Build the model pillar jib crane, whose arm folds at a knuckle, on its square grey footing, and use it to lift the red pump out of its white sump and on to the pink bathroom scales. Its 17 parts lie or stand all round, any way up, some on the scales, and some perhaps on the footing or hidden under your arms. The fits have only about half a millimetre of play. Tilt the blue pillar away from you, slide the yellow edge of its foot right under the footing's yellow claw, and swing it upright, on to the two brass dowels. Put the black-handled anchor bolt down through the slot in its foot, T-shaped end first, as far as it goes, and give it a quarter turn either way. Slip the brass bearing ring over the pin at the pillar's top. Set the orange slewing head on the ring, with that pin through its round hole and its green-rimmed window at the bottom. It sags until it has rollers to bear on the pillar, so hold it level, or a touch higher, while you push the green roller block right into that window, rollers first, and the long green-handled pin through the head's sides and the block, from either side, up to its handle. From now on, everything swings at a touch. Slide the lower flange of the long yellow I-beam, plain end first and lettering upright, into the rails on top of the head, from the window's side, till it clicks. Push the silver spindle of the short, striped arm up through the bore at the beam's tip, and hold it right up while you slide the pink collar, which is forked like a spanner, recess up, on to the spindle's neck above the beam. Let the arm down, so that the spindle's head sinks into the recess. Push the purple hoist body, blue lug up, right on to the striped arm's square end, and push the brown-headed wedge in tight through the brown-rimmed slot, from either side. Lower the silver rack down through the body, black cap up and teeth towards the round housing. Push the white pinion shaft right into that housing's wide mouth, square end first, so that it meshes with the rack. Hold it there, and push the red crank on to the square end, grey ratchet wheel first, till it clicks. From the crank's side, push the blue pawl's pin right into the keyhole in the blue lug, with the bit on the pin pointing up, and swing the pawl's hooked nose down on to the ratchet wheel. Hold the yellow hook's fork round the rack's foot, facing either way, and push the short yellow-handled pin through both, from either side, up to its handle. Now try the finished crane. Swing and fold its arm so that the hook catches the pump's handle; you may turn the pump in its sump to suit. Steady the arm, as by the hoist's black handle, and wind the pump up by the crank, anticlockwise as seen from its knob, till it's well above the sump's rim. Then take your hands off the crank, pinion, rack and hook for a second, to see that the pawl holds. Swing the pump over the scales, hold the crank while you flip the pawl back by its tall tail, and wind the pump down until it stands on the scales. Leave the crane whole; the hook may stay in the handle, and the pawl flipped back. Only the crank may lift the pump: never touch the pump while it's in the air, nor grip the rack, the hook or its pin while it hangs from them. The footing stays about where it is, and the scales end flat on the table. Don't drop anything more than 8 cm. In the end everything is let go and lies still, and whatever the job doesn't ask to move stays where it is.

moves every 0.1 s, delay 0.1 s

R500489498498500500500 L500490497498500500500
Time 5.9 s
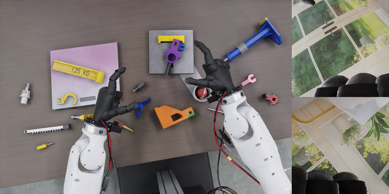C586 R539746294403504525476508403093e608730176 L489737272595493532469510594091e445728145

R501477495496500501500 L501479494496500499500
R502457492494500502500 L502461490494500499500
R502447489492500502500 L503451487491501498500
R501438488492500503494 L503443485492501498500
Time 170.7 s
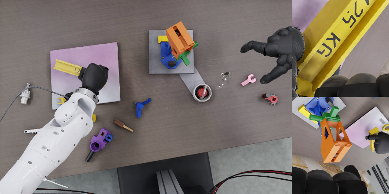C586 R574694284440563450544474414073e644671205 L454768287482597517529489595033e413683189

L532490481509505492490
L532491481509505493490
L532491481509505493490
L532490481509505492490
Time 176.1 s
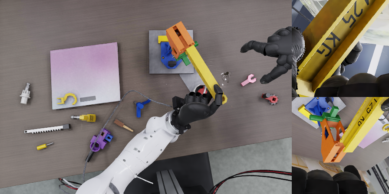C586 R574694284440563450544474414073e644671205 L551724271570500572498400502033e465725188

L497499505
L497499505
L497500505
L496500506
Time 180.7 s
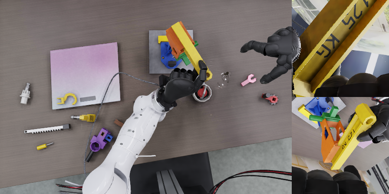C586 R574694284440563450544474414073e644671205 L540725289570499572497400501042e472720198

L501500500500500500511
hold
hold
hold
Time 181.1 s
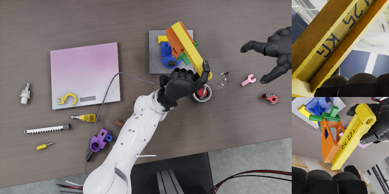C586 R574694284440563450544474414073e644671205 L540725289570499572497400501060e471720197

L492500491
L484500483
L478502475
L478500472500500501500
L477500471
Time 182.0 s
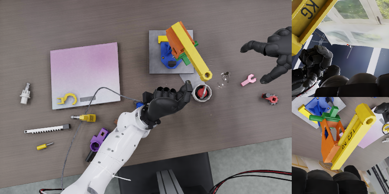C586 R574694284440563450544474414073e644671205 L526726274569503573504400501060e450724183

L484503481501500507500
L484504482500500507495e478495481
L479506479501499510495e472490477
L471509477501497512500
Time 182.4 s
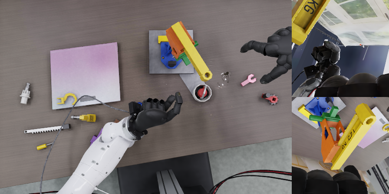C586 R574694284440563450544474414073e644671205 L517728266567512574518402499059e437721176

L483504485501498507500
L484505485500499507500
L479508481501499511500
L471511479501498513500
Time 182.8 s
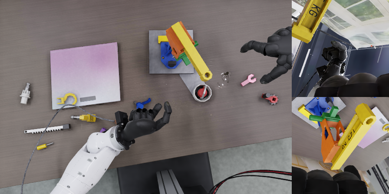C586 R574694284440563450544474414073e644671205 L508731259562519576532405499058e426715169

L472510479501498512494
L472511480501498512494
L473511481501498512500
L472512483500498513500
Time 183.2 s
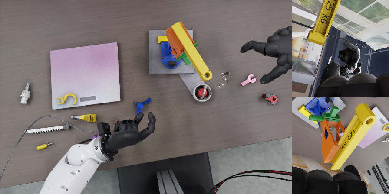C586 R574694284440563450544474414073e644671205 L496736251555529578549413498051e416706161

L471513483500498513500
L472513484501498512500
L472514485501499512500
L471515486501498513500
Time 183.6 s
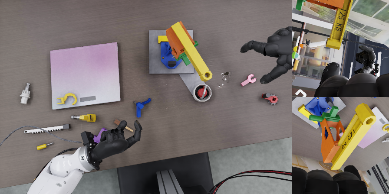C586 R574694284440563450544474414073e644671205 L484741245547537580564423498051e410697156

L471514488501498513500
L472515488500498513500
L470516490501498513500
L471516490501498512500e496488489
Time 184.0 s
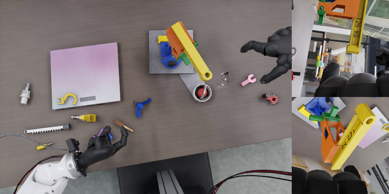C586 R574694284440563450544474414073e644671205 L472747241536544582578437499051e406689152

L470517491500497512500e497490490
L468518493501497513500
L468517494501498513500
L468518495501498513500
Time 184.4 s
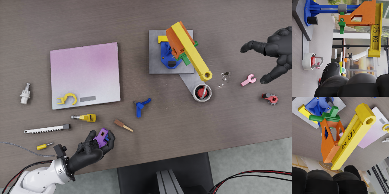C586 R574694284440563450544474414073e644671205 L460754238526548584588452500051e405684149

L469518495501498513500
L469519496501497513500
L470519497501497512500
L473517498500498510500
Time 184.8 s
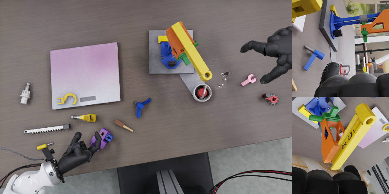C586 R574694284440563450544474414073e644671205 L448761236514550586595470502051e404681148

L477514498500498508500
L482511499500499507500
L487508499500499505500
L490507500500499504500
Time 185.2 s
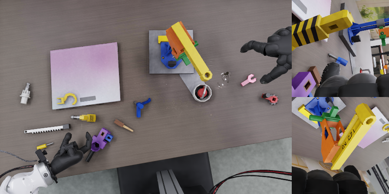C586 R574694284440563450544474414073e644671205 L439767236506550586598481504051e404682148

L491507501501499504500e502506496
L492506501501499503500e502506496
L493505501
L494504501500500502500
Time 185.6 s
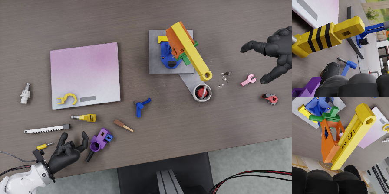C586 R574694284440563450544474414073e644671205 L436769236503550587599486505051e404683147

L495504501500500503500
L494504502
L496502501
hold
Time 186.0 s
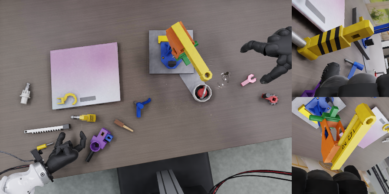C586 R574694284440563450544474414073e644671205 L433771236501550586599489505051e405684147

hold
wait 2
L507501506500501500489
L513503512500502501489
L521505519501504500500
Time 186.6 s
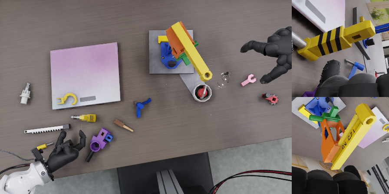C586 R574694284440563450544474414073e644671205 L436772238502550586599489504040e405686148

L526505523501505499500
L516503516
L513503515500502500500
L516507517499503501500
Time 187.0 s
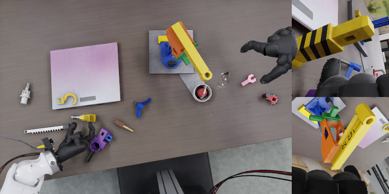C586 R574694284440563450544474414073e644671205 L443773244507550586599488499040e407692151

L514508517
L506511512
L501512507
L501509505
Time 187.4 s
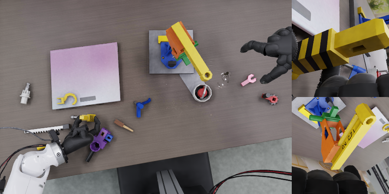C586 R574694284440563450544474414073e644671205 L447777250509550586599489497040e410697155

L500505503500501500491
L501502501500501500491
hold
hold
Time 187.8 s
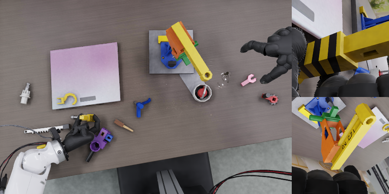C586 R574694284440563450544474414073e644671205 L447778251509550586599489496031e411699156

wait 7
L500500500500500500493
L500500500500500500493
hold
hold
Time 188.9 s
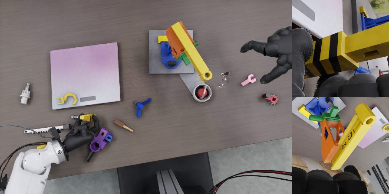C586 R574694284440563450544474414073e644671205 L447778251509550586599489496024e411699156

hold
hold
L500500500500500500476
L500500500500500500476
L500500500500500500479
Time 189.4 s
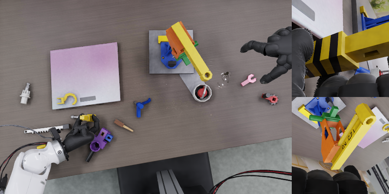C586 R574694284440563450544474414073e644671205 L447778251509550586599489496023e411699156

L500500500500500500479
L500500500500500500479
L500497500
L500494500
L499488500
L498484500
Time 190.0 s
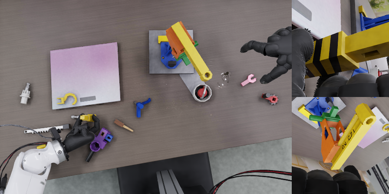C586 R574694284440563450544474414073e644671205 L448777251509550586599489496023e410698156

L499479500
L499476499
L499484500
L499494500
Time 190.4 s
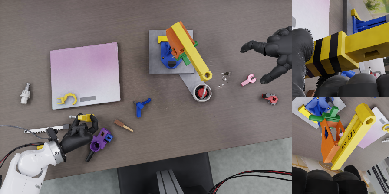C586 R574694284440563450544474414073e644671206 L448769251509550586599489496023e408693154

hold
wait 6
R496506501493504500500
R492512503486507500500
R489515504483508500493
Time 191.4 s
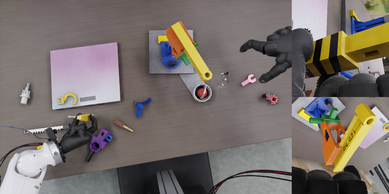C586 R573696285438560449540468414073e643671207 L447768251509550586599489496023e407692154

R489514505483509501493
R489513504483509501492
R490514504483508500500
R489513504483508499495
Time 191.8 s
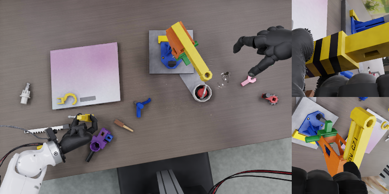C586 R569701286431546444530448420064e639674213 L447768251509550586599489496023e407692154

R489513504483509499500
R489512504484509500500
R490512504483509500500
R489511503483509500500
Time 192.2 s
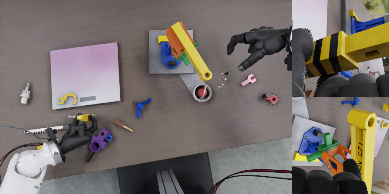C586 R565707288423532444519429432059e634676219 L447768251509550586599489496023e407692154

R489511504483509499500
R489511504483508499500
R489510504484509500500
R489510504484509500500
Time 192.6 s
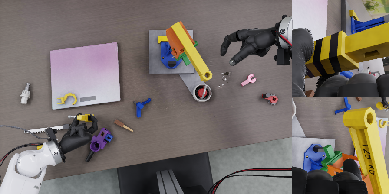C586 R561711290416520449511414450059e628678224 L447768251509550586599489496023e407692154

R489510504483509499500
R488510505483509499500
R488509505483509499500
R490509505485509500500
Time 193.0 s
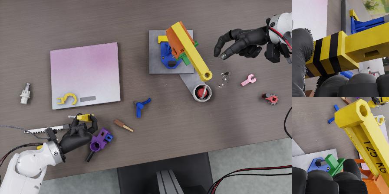C586 R556715291410509457504404471059e623679229 L447768251509550586599489496023e407692154

R491507505487507500500e489495508
R493506503489506500500e491494507
R497504503495503498500
R497503503496503499500
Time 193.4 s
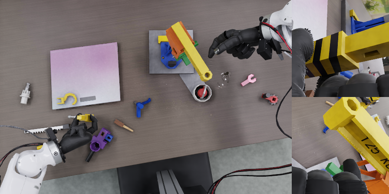C586 R553718293406502465503401487059e618678232 L447768251509550586599489496023e407692154

R495503503494504500500
R495504502492504500500
R495505502492504499500
R496503502494503499500
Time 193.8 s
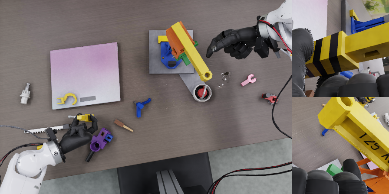C586 R551719294404500470501400496059e615678233 L447768251509550586599489496023e407692154

R498501501
Re501494501
Re502494500
R502501501
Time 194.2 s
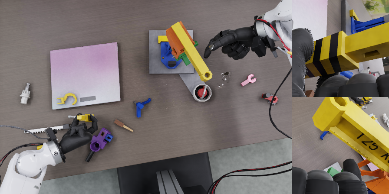C586 R550719294404499472501400500059e614678234 L447768251509550586599489496023e407692154

hold
hold
hold
hold
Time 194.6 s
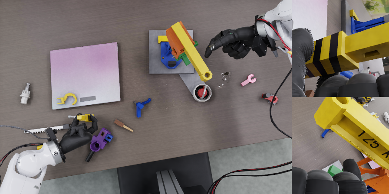C586 R550719294404499472501400500059e614677234 L447768251509550586599489496023e407692154

hold
hold
R495507499500501501492
R490513498500501501492
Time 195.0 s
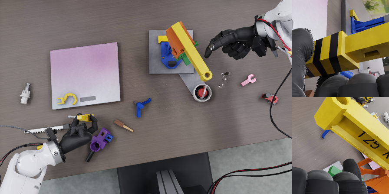C586 R550720295404499472501400500057e614677234 L447768251509550586599489496023e407692154

R485515495
R483510495
R485507495
R492504497
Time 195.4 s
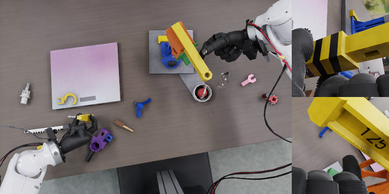C586 R544725293404499473501400500051e613680234 L447768251509550586599489496023e407692154

R493501497
R491499497
R490499497e501496501
R491500497e501495501
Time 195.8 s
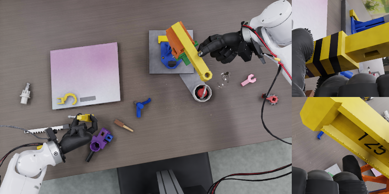C586 R542725293404498473502400500051e613681234 L447768251509550586599489496023e407692154

R497501498
R496500498
R494500498
R494500498
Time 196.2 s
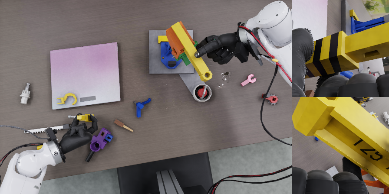C586 R540725292404499473501400500051e612680235 L447768251509550586599489496023e407692154

R496500498500500501492
R498499499500500501492
hold
hold
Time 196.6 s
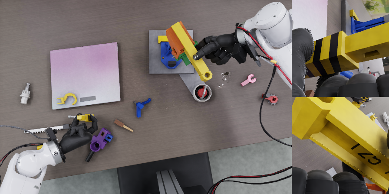C586 R538725292404498473502400500042e612680234 L447768251509550586599489496023e407692154

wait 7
R500501500500500500493
R500501500500500500493
hold
hold
